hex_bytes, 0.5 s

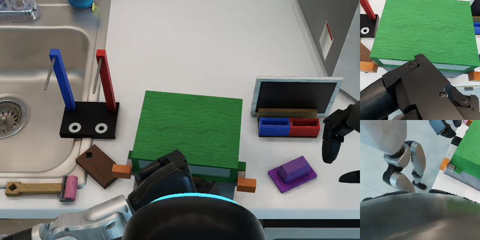R 207 610 364, -60 75 -28, -41 2 91, 26, tips -43 67 121, -38 99 115, -61 44 48. L -14 663 369, 6 79 62, 100 -3 -5, 38, tips 40 64 123, 42 108 118, 60 45 48. Camera 757, -1 81 59, 100 2 0

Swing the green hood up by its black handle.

800800800800800800AA88008008008008008008008008007CD82E82D7FF8948B18EA800800800800800800800800800
